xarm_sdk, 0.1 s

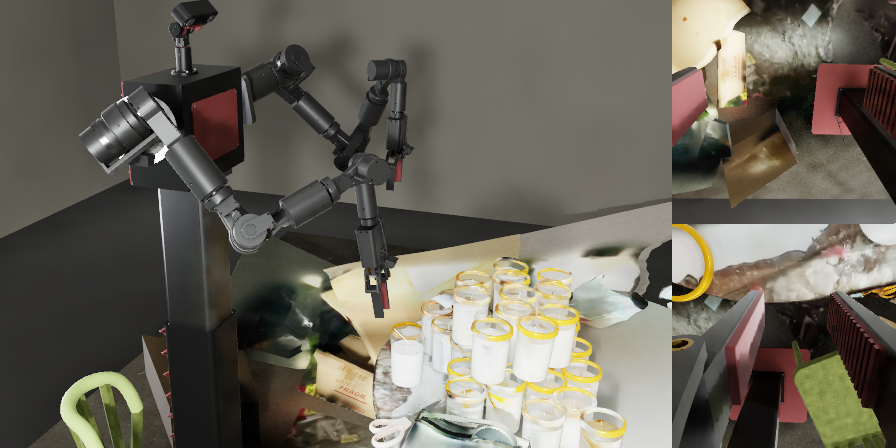R 509 -120 128, 15 1 -99, 1 -100 -1, 38. L 369 463 252, -2 -2 -100, 4 -100 2, 86. Camera 981 -1740 959, -32 88 -34, 94 34 0
right.set_servo_cartesian([508.7, -119.6, 128.2, -179.4, -8.8, 0.6])
right.set_gripper_position(382)
left.set_servo_cartesian([368.7, 463.1, 252.2, 178.8, 1.2, 2.2])
left.set_gripper_position(850)

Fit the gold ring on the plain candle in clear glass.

right.set_servo_cartesian([514.3, -113.3, 122.0, -179.9, -9.8, 0.3])
right.set_gripper_position(374)
left.set_servo_cartesian([368.4, 463.1, 252.0, 178.8, 1.2, 2.3])
